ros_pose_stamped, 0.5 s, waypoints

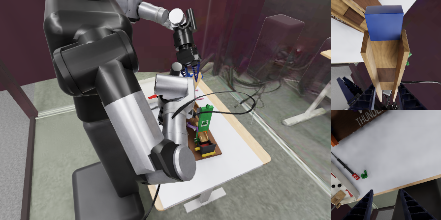R 187 -80 171, 6 33 -94, -54 -78 -31, 43. L 355 -18 290, -6 -75 -66, 64 -54 55, 34. Camera -19 -605 821, 26 64 -72, 92 -38 0
right_pose: {position: {x: 0.1867, y: -0.0805, z: 0.1715}, orientation: {x: -0.944, y: 0.283, z: 0.019, w: 0.167}}
right_gripper: {position: 0.0425}
left_pose: {position: {x: 0.3552, y: -0.0182, z: 0.2895}, orientation: {x: 0.862, y: 0.298, z: -0.165, w: 0.375}}
left_gripper: {position: 0.0338}

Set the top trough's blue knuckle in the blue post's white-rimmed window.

right_pose: {position: {x: 0.1869, y: -0.0806, z: 0.1716}, orientation: {x: -0.944, y: 0.282, z: 0.019, w: 0.167}}
left_pose: {position: {x: 0.3656, y: -0.0223, z: 0.2678}, orientation: {x: 0.785, y: 0.479, z: -0.240, w: 0.311}}
left_gripper: {position: 0.0006}
